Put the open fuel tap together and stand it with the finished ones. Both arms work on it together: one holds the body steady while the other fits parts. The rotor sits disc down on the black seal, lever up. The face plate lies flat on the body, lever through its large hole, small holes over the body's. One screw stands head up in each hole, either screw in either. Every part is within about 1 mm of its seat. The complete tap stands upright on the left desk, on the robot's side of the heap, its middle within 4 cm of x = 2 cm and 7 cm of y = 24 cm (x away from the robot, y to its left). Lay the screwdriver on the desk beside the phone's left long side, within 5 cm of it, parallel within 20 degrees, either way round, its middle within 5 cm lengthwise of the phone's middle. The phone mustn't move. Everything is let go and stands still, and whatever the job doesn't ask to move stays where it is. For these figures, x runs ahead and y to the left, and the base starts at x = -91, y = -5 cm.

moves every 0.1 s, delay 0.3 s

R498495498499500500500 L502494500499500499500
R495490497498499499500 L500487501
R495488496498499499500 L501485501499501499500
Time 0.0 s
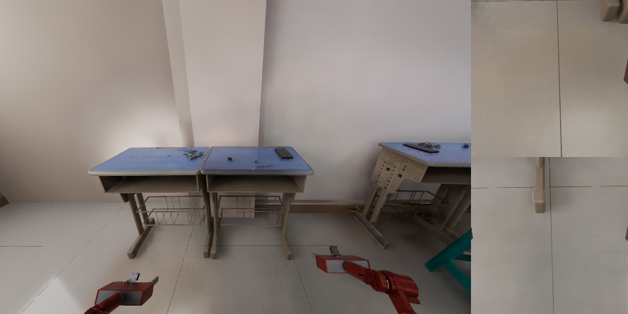C524 R603682378501568574600500498094e605643254 L399700361500570572600502499094e395646237 E500523

R495487496498499499500 L501485500
R495487496497499499500 L501485501499500499500
R495487497497499499500 L501485501498500499500
R495488497498499499500 L501484501498501499500
R494488497498499499500 L501485501
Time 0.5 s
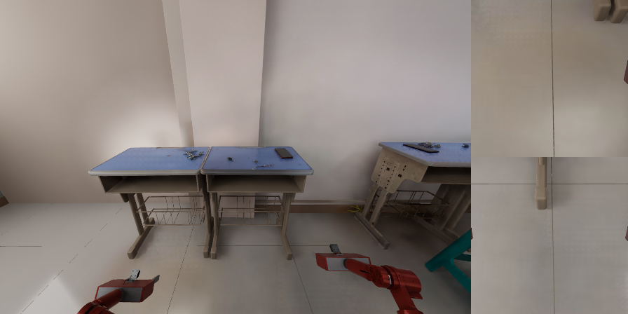C524 R601677375501570571600499499094e605643255 L402695360502572570600499498094e394646238 E500523

R496493498 L499490501
R497492498498499499494 L499490501499500499500
R496489496497499499494 L501487501
R495487497498499499500 L502484501499501499500
R496488496498499499500 L501485500498501499500
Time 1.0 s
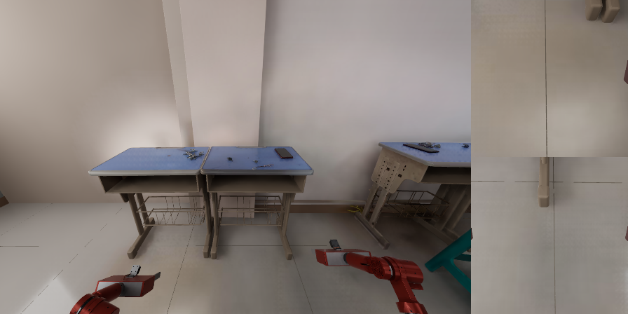C524 R600671374501573569600498500093e604642259 L404689359504574567600496498094e394645241 E500523

R495487496497499499500 L501485501499501499500
R496487496497499498500 L502485501499500499500
R495487497 L501485500498500499500
R495488497498499499500 L501485501499501499500
R496488496497498499495 L502485501499501499500
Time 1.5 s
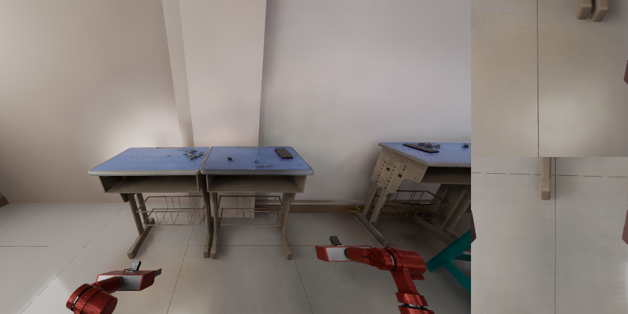C524 R597664371501576565600497502090e603640264 L407682358507576564600493496094e393645245 E500523

R496487496498498499495 L502485500499500499500
R495487496498499499500 L502485501499500499500
R495488496497499499500 L502486501499500498500
R496487497 L502485500499501498500
R496487496498499499500 L502485500498501499500
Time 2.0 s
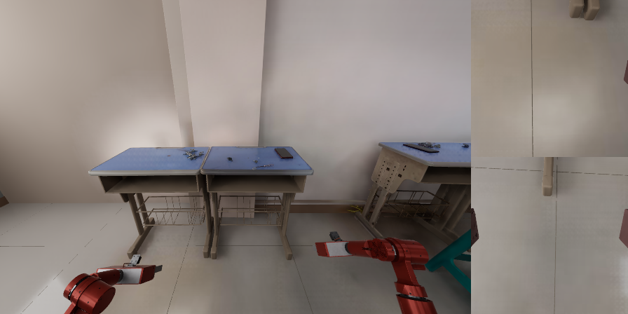C524 R595658369501579562600496504086e603638268 L409675358510578562599491496094e393644250 E500523

R495486496497499499500 L502483500
R496487496497499499500 L501484500499500499500
R496487497 L502485500499500498500
R495486496498499499500 L501484501498501499500
R495486495497499499500 L501484501
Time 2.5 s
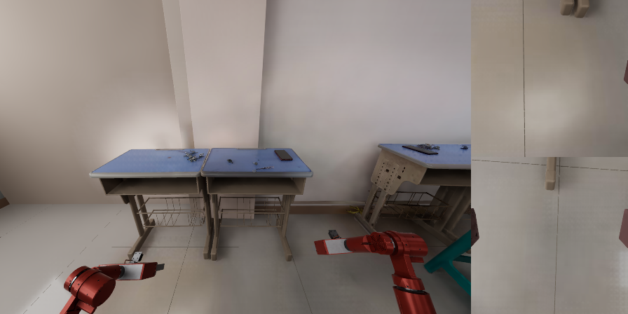C523 R591653372500581558600496505086e600635277 L411670361513580559599487495094e393641257 E500523

R496486496497499499500e498488509 L502484501499500499500e551491509
R496486496497498499500 L502483500499500498500
R495486496 L506484500498499497500
R496486496498499499500 L506485499498500497500e553479522
R496488497 L502485500e536482519
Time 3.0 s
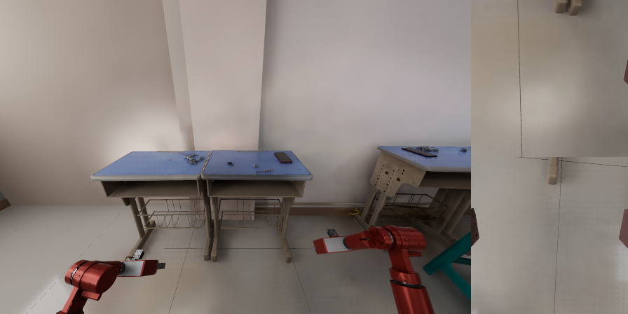C523 R591648367500584555600495507086e601631278 L414665359516581556599486493094e407638259 E500523

R496487497498499499493 L504485500499500498500
R496486496497499499493e498488512 L502485500498500499500e501490512
R496486497497499499500 L501485500498500499500e496490507
R495486496497499499500 L502485499498500499500
R495486496498499499500 L502485500499500499500e497488504
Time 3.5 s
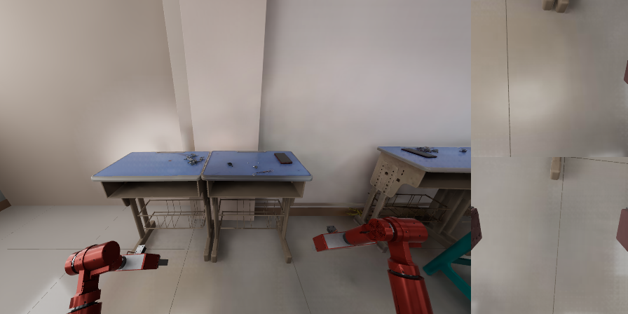C523 R591643363500586551599494509081e602628282 L420660357520583553598481493094e434631266 E500523

R496485495498498499500 L501485499499500499500
R496486495497498499500 L501485500499500498500
R496488496 L501487499e498491507
R496489497498499499495 L502487500499500499500
R496487496497499499495 L502486499498501499500e498491510
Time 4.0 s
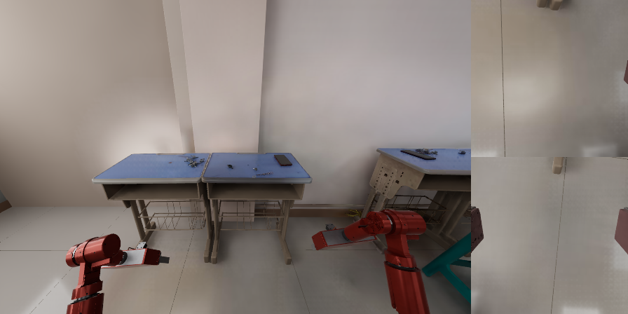C523 R587640358500588547599494511081e599625283 L422657353523584549597478493094e432629267 E500523

R496486497 L502485501499501499500e499492513
R496486496498499499500 L502485500499500499500
R496486496497499499500 L502485500499500499500
R496484496497499499500e497486511 L502484500498500499500e499490511
R496486496e497489512 L502485500498500499500e498493513
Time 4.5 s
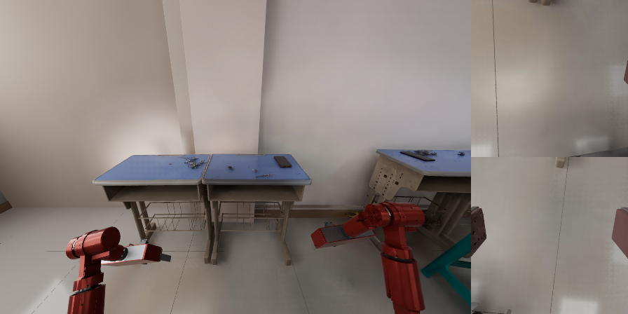C522 R583640359501590544599494512077e595626290 L421656358526585546597475492094e429631275 E500523

R496487497498499500500 L502486500
R496488496497498499500 L502486500499500499500
R496486496498498499500 L502486500499500498500
R496486496498499499500 L502485500499501498500
R496486496498499499500 L502485500499501499500
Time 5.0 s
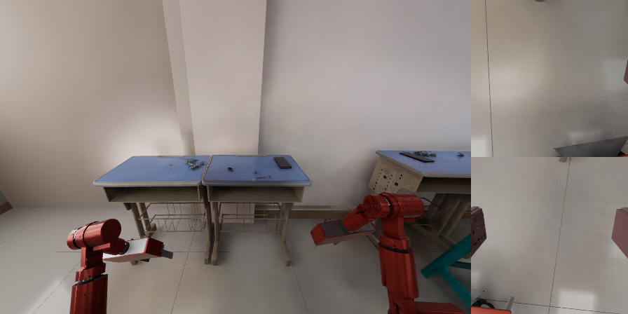C522 R586631354500592539599494515077e600617292 L430647352528586542596473493094e435624276 E500523

R496486496498499499500 L502485500498500499500
R496486496497499500500 L502485500
R496486496497499500500 L502485500499500499500e487497511
R496487496 L502487500498500499500e483499510
R496487496498499499492 L501487500498501499500
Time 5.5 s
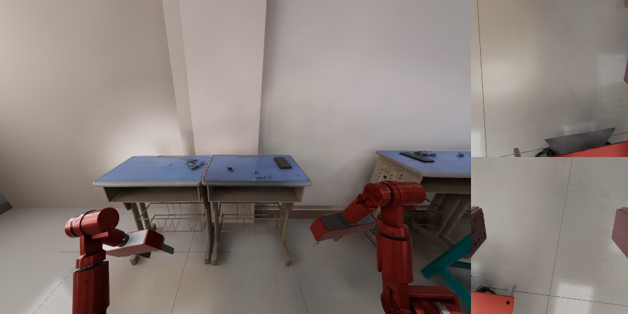C522 R584624351500593535598494517077e598611298 L433640352531587539595470493094e435621282 E500523

R496487496497498499492 L502486500
R497486497498499499500 L503485500499500499500
R497486496498499499500e491487508 L502485500498500498500e483496512
R497486496497499499500e490486508 L502485500e478497512
R496485496497499500500 L501486499499501500500
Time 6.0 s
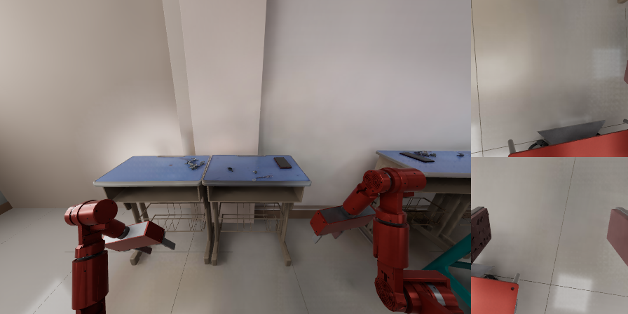C522 R582618350500595532598494519071e596606302 L435634351532588536594468493094e431618286 E500523

R496485496 L503485500498501499500
R497487496498499499500 L502486500
R497488496498499499500 L502486500499500498500e486494510
R496487496498499499500 L502486500498500498500e482494511
R496486496497499499500 L501486500
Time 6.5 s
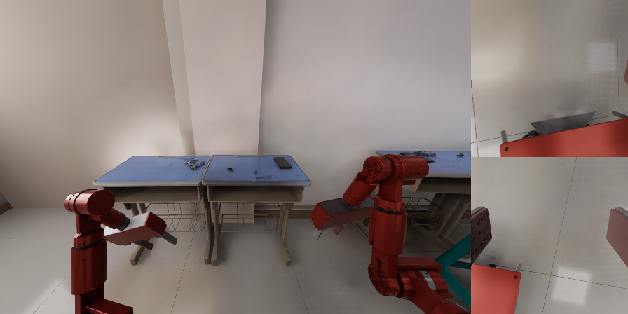C522 R580611347499596527598495521070e594598306 L438627350535588532594465494094e427614292 E500523

R498486496497498499500 L503485500499501499500
R496485496 L503484500498501498500
R496485495498499499500 L503484500e484483499
R496485495497499499500 L502484500498500499500e480484498
R497486496497499500500 L501486499
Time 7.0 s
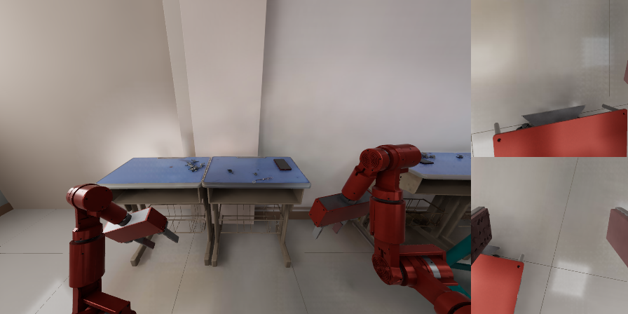C522 R574609349500597524597495523070e592595313 L436626354538588528593462494094e419614298 E500523

R497486496497499500493 L502485500499500499500
R498486496498498499493 L502485500498500498500
R496485496498499499500 L502484500e485483500
R496485496497499499500 L503484500498501499500e481484500
R496485495 L502485499498501499500
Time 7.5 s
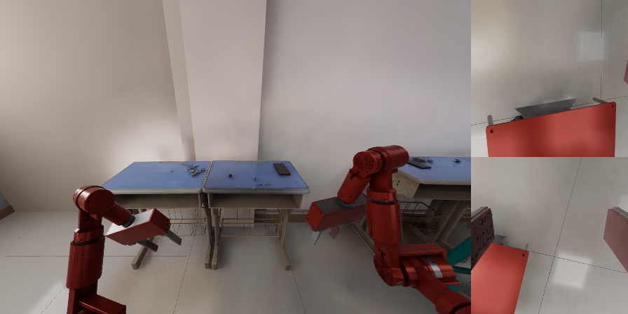C522 R570610346499598519597496525065e592594312 L438626352540588524591460495094e414614298 E500523

R496485495498499500500 L502484500499500498500
R496485496497499500500 L502484500498500498500
R498487497498499499500e502483503 L502486500e489486503
R497486496498499499495 L503485500499500499500e486484501
R497486496497498499495 L502485500499501499500
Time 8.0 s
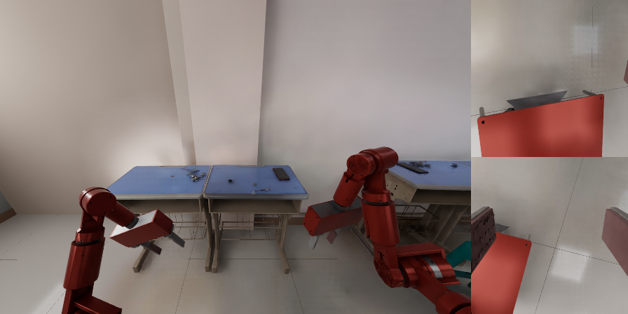C523 R573616344499599515596497526065e598598312 L446632353543588520590457495094e417619298 E500523

R496485495497499499500 L502484500498501499500
R496485495498499500500 L503484500498500499500
R496485496498499500500 L503484500498500499500
R497486496498499499500 L503484500498500498500e489483501
R496486495497498499500 L503484500e487482501
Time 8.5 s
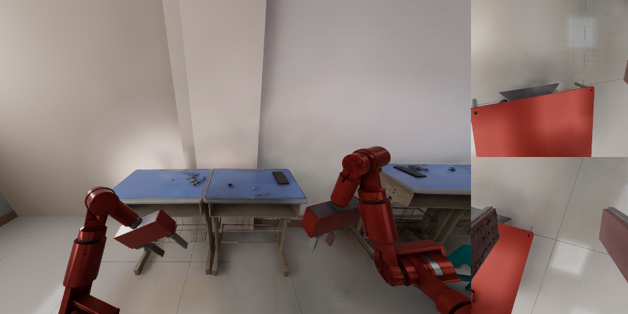C523 R570616339499599511596498529061e596596310 L447632348544588516589455497094e413617295 E500523

R496486496 L501486501499501499500
R497486496498499500500 L502485501
R497486496498499500500 L503485500498500499500
R497485496497499499500 L503484500498500498500
R496486496497499499500 L503484500498501498500e491481501
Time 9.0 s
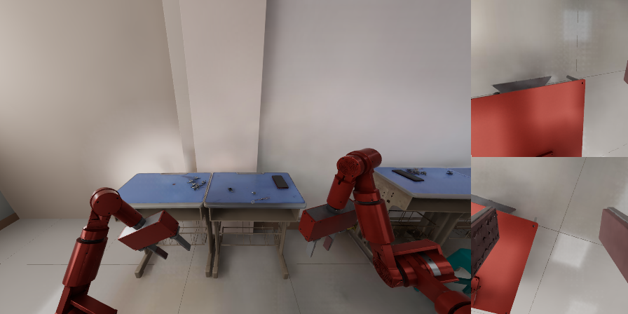C523 R566619340499600507595499532061e594598313 L448635350547587513588453498094e410619297 E500523

R496485496 L503484500e489481502
R496485495498499500500 L502484500499500499500
R497486495497498500500 L502484500498500499500
R497487496 L502485501498500499500
R498492498 L500490501
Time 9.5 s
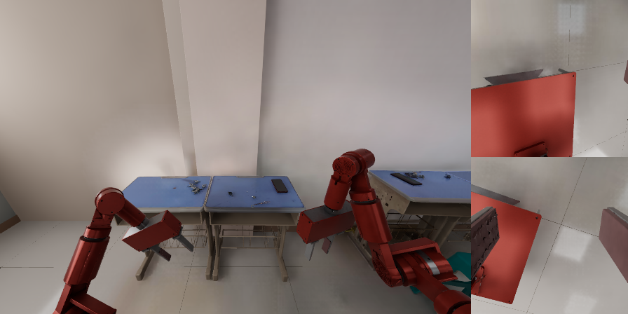C523 R562621336499600503594501533061e592600311 L450637348549587509587451498094e407620297 E500523

R500497500 L498495502e493497502
L498498502e493499501
L497498502
L498498502
L498498502
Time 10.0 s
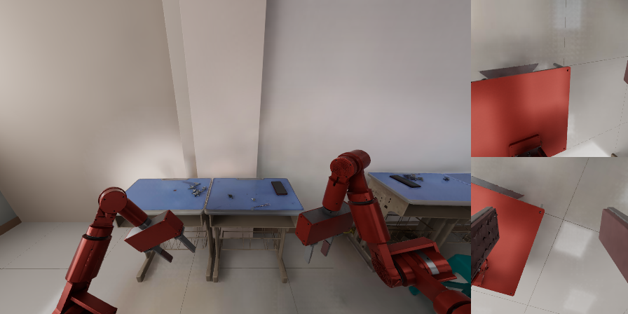C523 R563621336498600500594501534061e594598312 L453637348550586506587450500094e408618298 E500523

L498499501
hold
hold
hold
E500627
E500627
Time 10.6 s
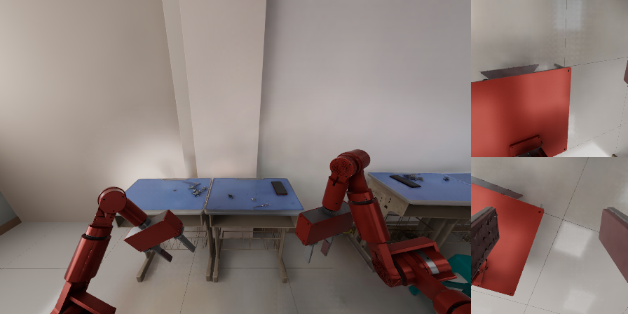C523 R563621336499600500594501534061e594598312 L453637348550586506587450500094e408618298 E500528

E500586
E500525
hold
hold
B505499500
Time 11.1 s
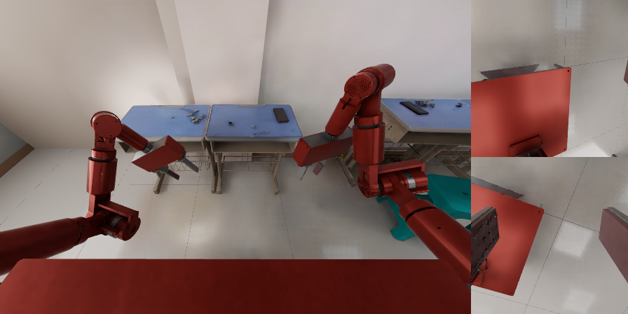C548 R561614332499600500594501535061e592591309 L450630344550586507587450500094e406611294 E500548

B510497500
B514496500
B517495500
B518495500
B518495500
B518495500
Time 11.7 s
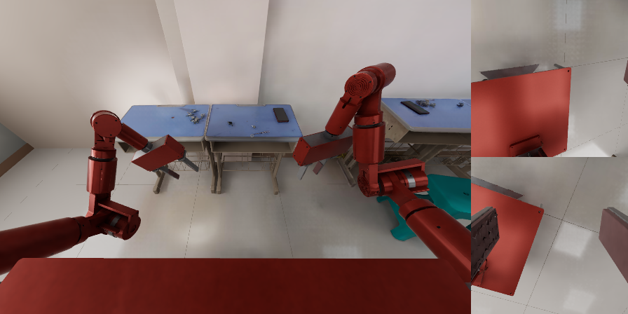C549 R565620332499600500594501534061e595597308 L454635345550586506587450499094e409617295 E500548

B518495500
B518495500
B518494500
B518494500
B518494500
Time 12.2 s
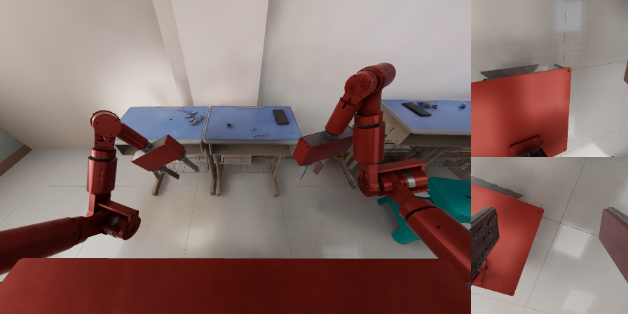C548 R562615335499600500594501534061e593592311 L451631347550586507587450500094e407613297 E500548

B518495500
B518495500
B518495500
B518495500
B518495500
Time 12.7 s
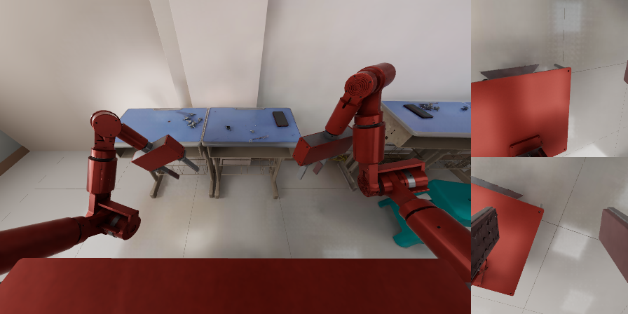C548 R560615331499600500594501534061e590593308 L449631344550586506587450499094e404613294 E500548

B518495500
B518495500
B518494500
B518494500
B518494500
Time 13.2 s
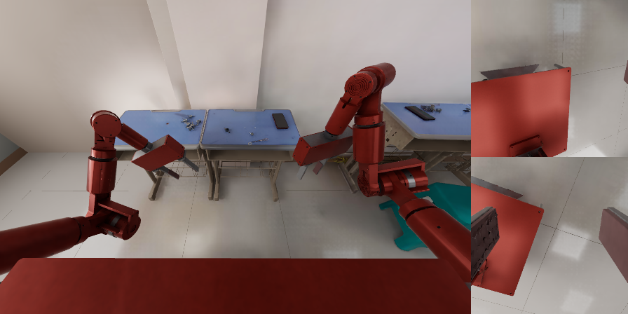C548 R562616334499600500594501535061e592593311 L451631345550586507587450500094e406613295 E500548

B518495500
B518495500
B518495500
B518495500
B519495500
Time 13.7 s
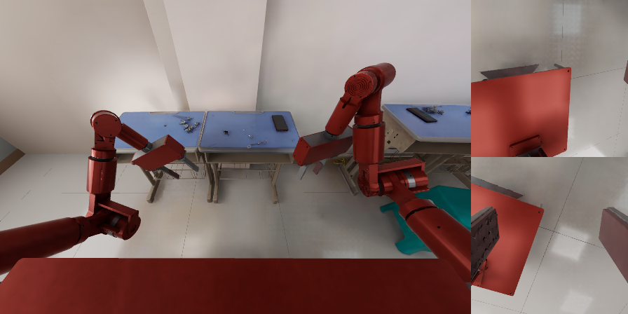C548 R564615331499600500594501535061e595593308 L453631342550586507587450501094e409613291 E500548

B519495500
B518495500
B518494500
B518494500
B518494500
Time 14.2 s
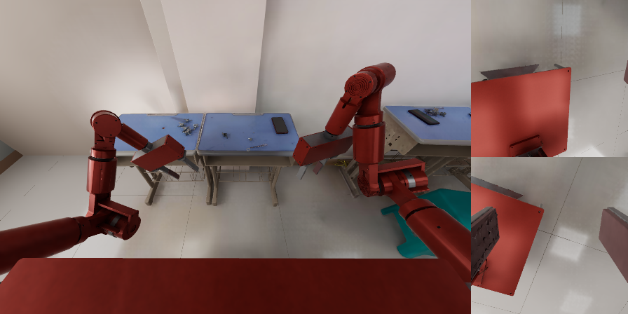C548 R562613336499600500594501534061e593590313 L452629349550586506587450500094e406610299 E500548

B518495500
B518495500
B518495500
B518495500
B518495500
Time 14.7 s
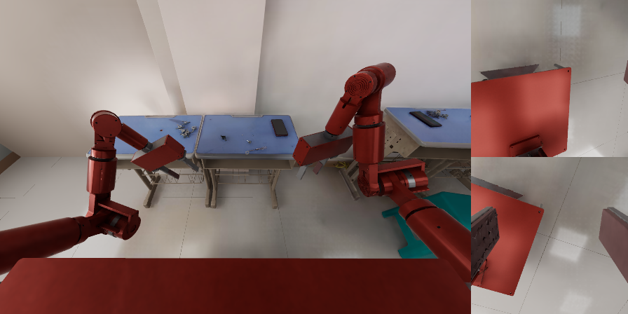C548 R564614333499600500594501534061e595592310 L453630346550586506587450500094e408612296 E500548

B518495500
B518495500
B518494500
B518494500
B518494500
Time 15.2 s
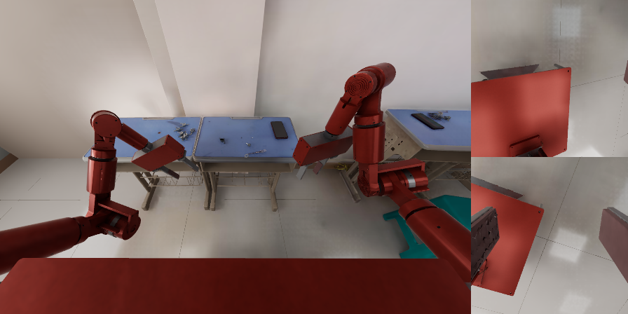C547 R562614333499600500594501533061e592591309 L452630347550586506587450498094e406611297 E500548

B518495500
B518495500
B518495500
B518495500
B518495500
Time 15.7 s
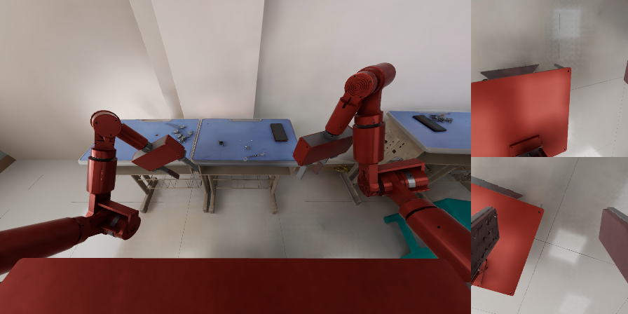C548 R564615334499600500594501534061e594592310 L454630347550586506587450499094e408612297 E500548

B518495500
B518495500
B518495500
B518494500
B518494500
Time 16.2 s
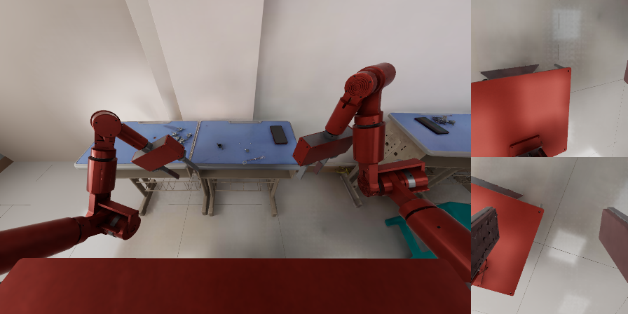C547 R561615335499600500594501534061e591592311 L450631348550586506587450499094e405613298 E500548

B518494500
B519495500
B519495500
B519495500
B518495500
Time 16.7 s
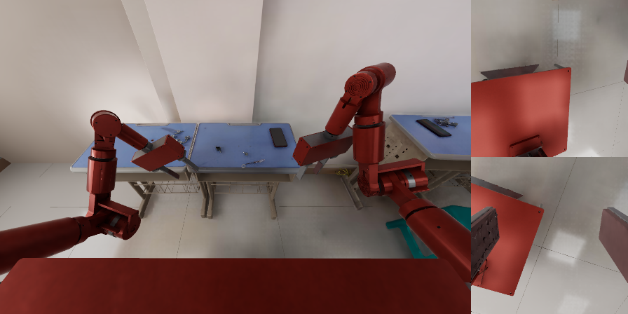C548 R560615331499600500594501533061e590592307 L450631344550586506587450499094e404612295 E500548

B518495500
B518495500
B518495500
B518494500
B518494500
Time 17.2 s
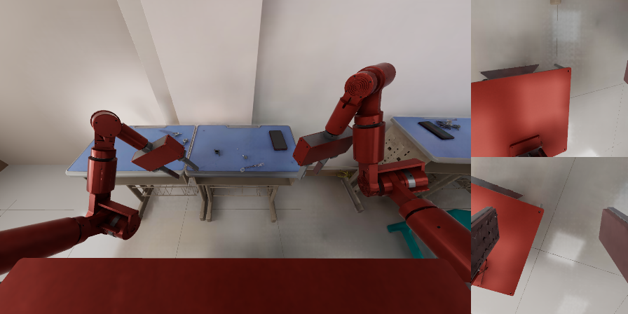C548 R563619333499600500594501534061e593596310 L452635346550586506587450499094e407616296 E500548

B518494500
B518495500
B518495500
B518495500
B518495500
